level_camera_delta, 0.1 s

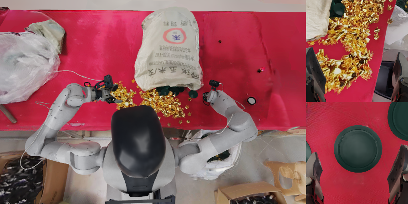R 461 1123 523, 17 86 48, 94 0 -33, 91. L -181 847 400, 85 48 24, 33 -11 -94, 94. Camera 1168, 2 92 38, 100 -2 0

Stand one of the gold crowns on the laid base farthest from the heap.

R468477489503494499482 L500500500500500500501
